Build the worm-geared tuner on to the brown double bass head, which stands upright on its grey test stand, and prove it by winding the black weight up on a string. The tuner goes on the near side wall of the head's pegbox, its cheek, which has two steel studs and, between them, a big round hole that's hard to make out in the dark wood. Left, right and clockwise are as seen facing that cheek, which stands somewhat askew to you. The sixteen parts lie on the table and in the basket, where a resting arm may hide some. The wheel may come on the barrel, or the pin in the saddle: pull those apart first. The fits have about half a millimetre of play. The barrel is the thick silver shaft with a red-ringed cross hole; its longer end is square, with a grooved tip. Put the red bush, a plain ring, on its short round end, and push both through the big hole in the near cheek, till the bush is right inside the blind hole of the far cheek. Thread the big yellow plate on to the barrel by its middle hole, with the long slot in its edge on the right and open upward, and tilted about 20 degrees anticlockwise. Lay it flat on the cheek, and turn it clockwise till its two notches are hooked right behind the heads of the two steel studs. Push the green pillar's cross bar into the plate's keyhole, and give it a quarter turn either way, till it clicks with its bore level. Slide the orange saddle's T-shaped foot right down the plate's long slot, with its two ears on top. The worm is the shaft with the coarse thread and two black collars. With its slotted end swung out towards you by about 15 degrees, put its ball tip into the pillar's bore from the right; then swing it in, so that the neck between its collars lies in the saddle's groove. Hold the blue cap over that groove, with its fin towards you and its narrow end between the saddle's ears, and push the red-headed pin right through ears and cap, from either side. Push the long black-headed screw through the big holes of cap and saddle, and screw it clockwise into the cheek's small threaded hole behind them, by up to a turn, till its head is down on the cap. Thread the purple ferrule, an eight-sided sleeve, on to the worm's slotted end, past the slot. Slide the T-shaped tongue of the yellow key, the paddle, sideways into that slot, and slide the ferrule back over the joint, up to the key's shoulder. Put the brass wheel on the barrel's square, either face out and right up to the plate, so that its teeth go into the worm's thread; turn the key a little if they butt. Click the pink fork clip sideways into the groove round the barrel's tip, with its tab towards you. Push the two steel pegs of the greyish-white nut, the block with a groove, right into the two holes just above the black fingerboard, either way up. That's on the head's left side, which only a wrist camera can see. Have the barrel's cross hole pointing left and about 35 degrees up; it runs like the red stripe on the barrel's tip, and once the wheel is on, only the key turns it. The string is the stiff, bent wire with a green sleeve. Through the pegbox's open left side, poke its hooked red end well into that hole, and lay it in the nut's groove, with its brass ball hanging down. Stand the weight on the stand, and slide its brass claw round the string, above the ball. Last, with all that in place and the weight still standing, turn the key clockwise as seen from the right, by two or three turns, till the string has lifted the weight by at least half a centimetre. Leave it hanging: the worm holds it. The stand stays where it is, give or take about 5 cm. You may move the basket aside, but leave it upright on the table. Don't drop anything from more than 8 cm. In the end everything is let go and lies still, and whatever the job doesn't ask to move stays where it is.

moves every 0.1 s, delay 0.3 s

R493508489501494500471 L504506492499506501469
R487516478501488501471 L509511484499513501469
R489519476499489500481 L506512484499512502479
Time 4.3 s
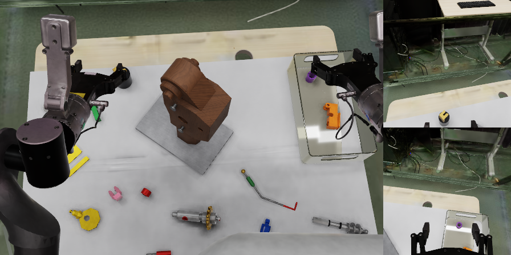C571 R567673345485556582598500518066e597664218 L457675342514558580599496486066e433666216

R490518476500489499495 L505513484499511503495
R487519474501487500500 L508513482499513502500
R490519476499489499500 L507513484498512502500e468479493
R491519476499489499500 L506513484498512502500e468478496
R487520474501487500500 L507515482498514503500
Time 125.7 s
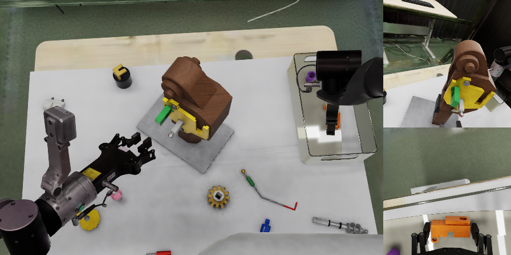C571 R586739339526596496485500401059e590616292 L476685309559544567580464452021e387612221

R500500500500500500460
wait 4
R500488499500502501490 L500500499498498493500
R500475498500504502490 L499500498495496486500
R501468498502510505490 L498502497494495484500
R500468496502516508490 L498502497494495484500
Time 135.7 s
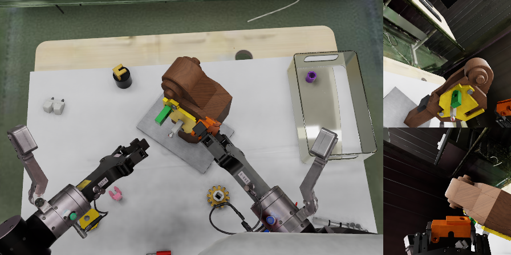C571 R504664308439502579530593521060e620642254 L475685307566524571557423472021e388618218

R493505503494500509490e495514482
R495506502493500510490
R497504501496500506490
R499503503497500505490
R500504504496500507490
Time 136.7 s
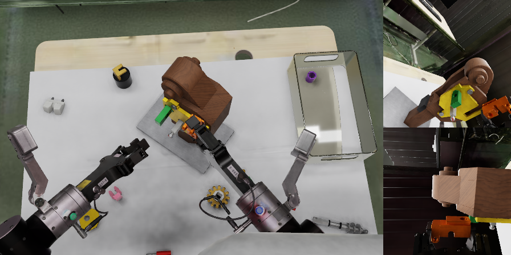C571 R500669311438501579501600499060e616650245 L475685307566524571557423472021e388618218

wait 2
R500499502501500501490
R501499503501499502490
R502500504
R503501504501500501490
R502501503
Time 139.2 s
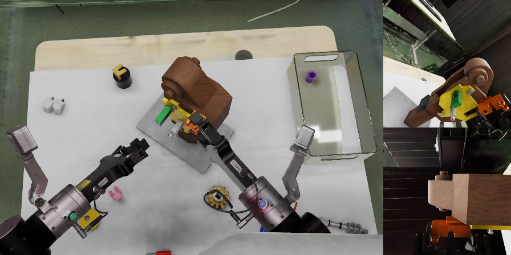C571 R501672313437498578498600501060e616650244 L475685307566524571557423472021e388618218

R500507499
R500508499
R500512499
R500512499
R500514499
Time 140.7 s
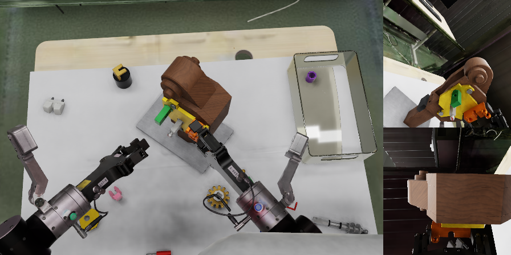C571 R501682313437499578499600500060e614653242 L475685307566524571557423472021e388618218

R500503500
R500503500
hold
hold
hold
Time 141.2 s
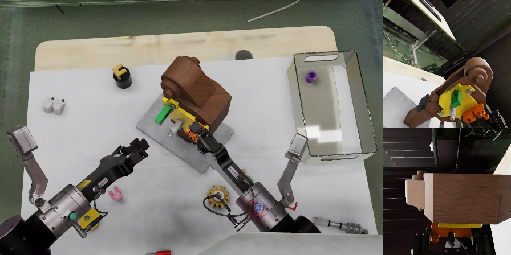C571 R501683313437499578499600501060e613654241 L475685307566524571557423472021e388618218

hold
hold
hold
R500501499500500500514
R500501499500500500506
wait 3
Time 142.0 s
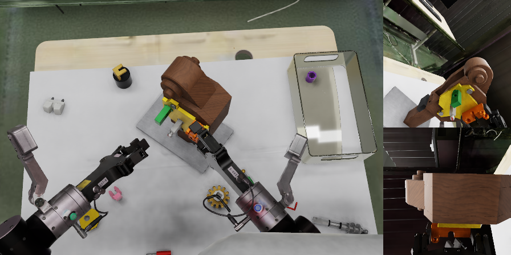C571 R501683313437499578499600501065e614653241 L475685307566524571557423472021e388618218

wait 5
R507500491
R514500482
R521507478500495494461
R524510479501490489461
R524511486503489486473
R521510491503488486491
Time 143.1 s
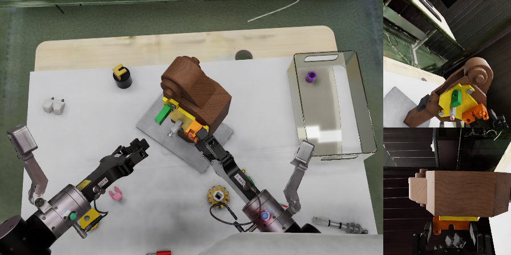C571 R505683307434500576502600501054e618649239 L475685307566524571557423472021e388618218

R520510493502488486500
R520509494503488485500
R519509494503488486500
R520509494503488486500
R520509494503488486500
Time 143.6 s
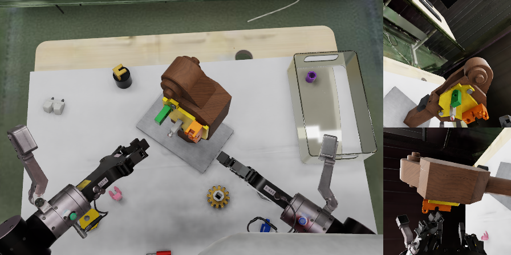C571 R516689300421515559525596509027e630635240 L475685307566524571557423472021e388618218

R520509494503488486500e511479495
R520509494503489486500e509481495
R520509495503489486500
R520509495503488486500
R520508495503488487500
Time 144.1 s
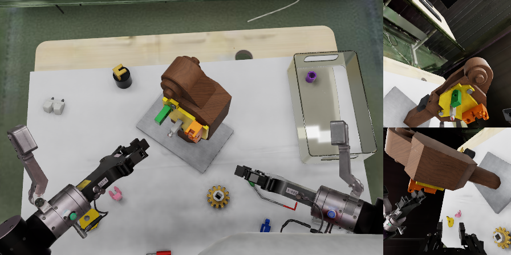C571 R525695296415534541545587522027e637623240 L475685307566524571557423472021e388618218

R520508495503488487500
R520509495504489486500
R520509495504489486500
R519508494503488486500
R519508496503488486500
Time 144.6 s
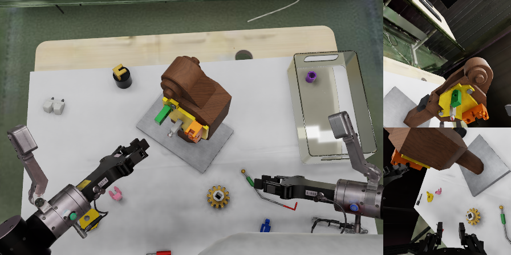C571 R535700291419553524558572538027e639616239 L475685307566524571557423472021e388618218

R519507497503489487500
R519507496504489487500
R519507496504488487500
R518507495503488487500
R518507496503488487500
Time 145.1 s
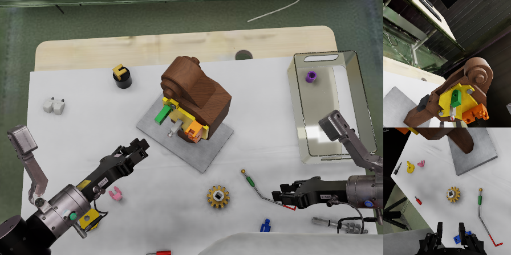C571 R545706287430571510563554556027e640612239 L475685307566524571557423472021e388618218

R518508496503488487500
R517508495503488487500
R517508493503488487500
R517508493503488487500
R517508493503488487500
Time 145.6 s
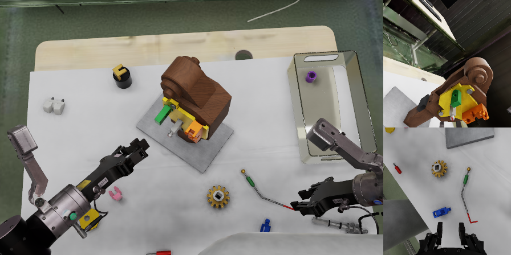C571 R556711283451587500559533574027e640611240 L475685307566524571557423472021e388618218

R516508492503488487500
R516508492502488487500
R516508493502488487500
R516508493503488487500
R516508492502487487500
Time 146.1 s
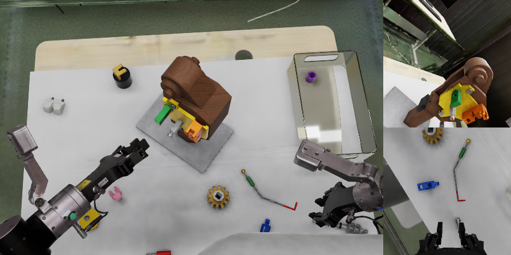C571 R565716279473596496548517586027e639612243 L475685307566524571557423472021e388618218

R517509491502487487500
R515508492502488488500
R508505494501493493500
R504507498501497497500
R505510499501497497500
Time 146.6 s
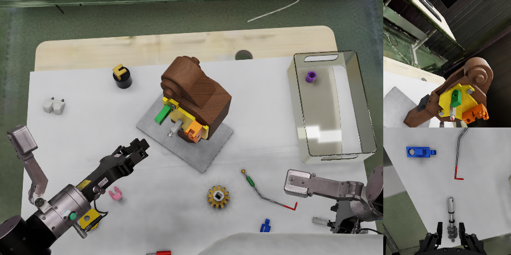C571 R575721275499600498529503596027e638615246 L475685307566524571557423472021e388618218

R505511497500497497500
R504509498500498497500
R504508499500499497500
R504508499501498498500
R504507499501498498500
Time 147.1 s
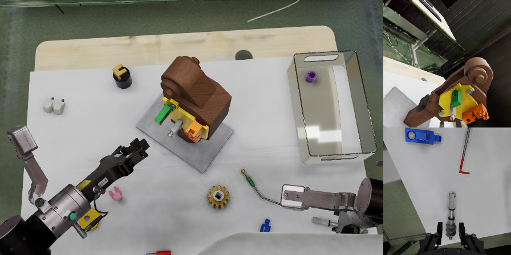C571 R577725274504600499524500597027e636617249 L475685307566524571557423472021e388618218

R503507498
R502505499500499498500
R502503500
hold
hold
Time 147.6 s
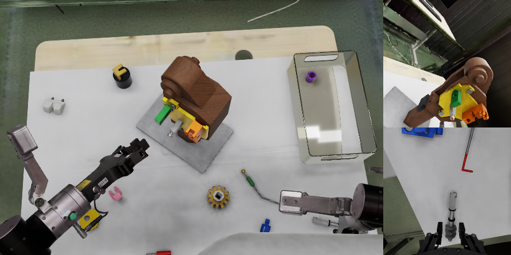C571 R578728273507600500522499598027e635619249 L475685307566524571557423472021e388618218

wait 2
R502509502500501501500
R504516503499503501500
R505517501498503500500
R503512502
R501510501
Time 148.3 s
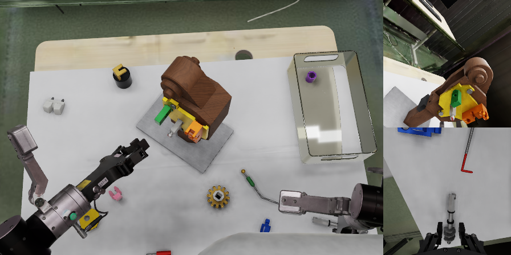C571 R580732274507600499524500597027e635620250 L475685307566524571557423472021e388618218

R501509499
R501508498
R501508499
R500508499
R500508499
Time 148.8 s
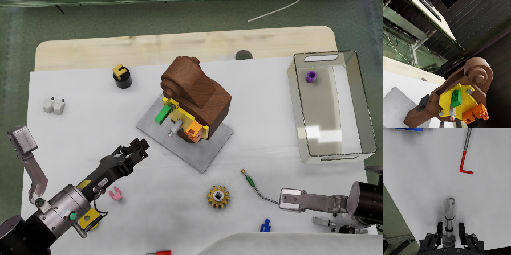C571 R580737275506600498524500597027e633623251 L475685307566524571557423472021e388618218

R500506499
R500503499e499497505
Re500496504
R501499502501500500472
R500500501500501501472
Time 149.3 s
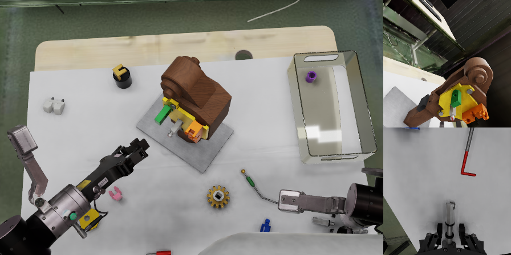C571 R580740274506600497525501597027e633624252 L475685307566524571557423472021e388618218

R500500500500501501484
R500500500500500500492
R500500500500500500492
R500500500500500500492
hold
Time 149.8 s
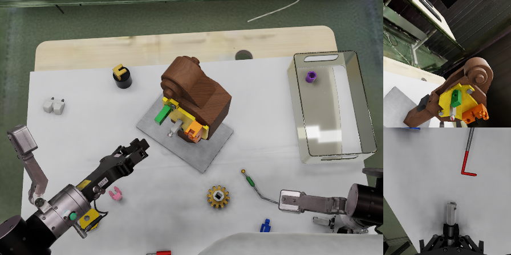C571 R580740274506600498525501597008e633622252 L475685307566524571557423472021e388618218

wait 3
R499488502
R497477504501499501492
R490472514504498503492
R486472520505498504492
R484473523505497505492
R483474524506497505492
R481475525507497506492
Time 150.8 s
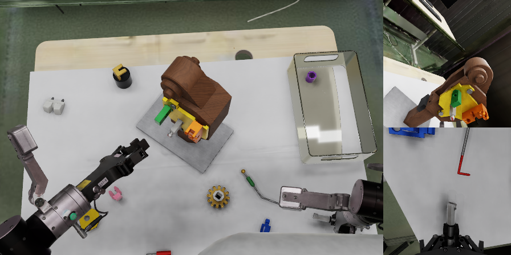C571 R576729279502600501522498598008e635618252 L475685307566524571557423472021e388618218

R480476524506497506492
R488485515504498504492
R487484516504498504492
R484479519505497505492
R479475524507497506492
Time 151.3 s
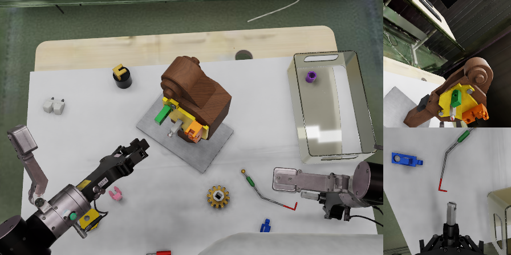C571 R568719288493599509518492598008e635615252 L475685307566524571557423472021e388618218

R488484515504498504492
R487484514504498504492
R483478518505498505492
R479473521506497506492
R487483514504498504492
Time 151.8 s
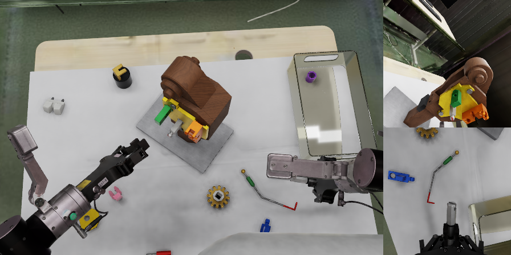C571 R561711295485598515515487598008e636613253 L475685307566524571557423472021e388618218

R487483513504498504492
R483477516505497505492
R479472520507497507492
R487482513504498504492
R488482512504498504492e499493505
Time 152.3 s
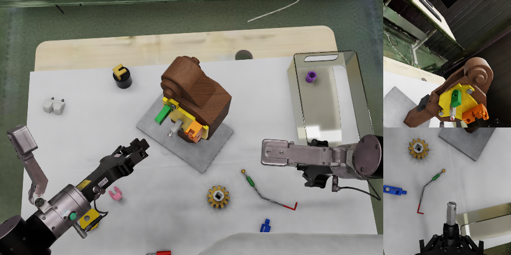C571 R553700303476595522512480597008e635611254 L475685307566524571557423472021e388618218

R483476515505498505492
R481472519507497506492
R487482512505498504492
R488482511504498504492
R483475513505497505492
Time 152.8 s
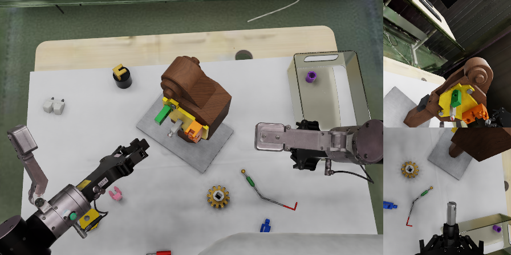C571 R544689310465589529510473596008e635609256 L475685307566524571557423472021e388618218

R480469517507497506492
R486481510504498504492
R487481510504498504492
R483474513506497506492
R480469516507497507492
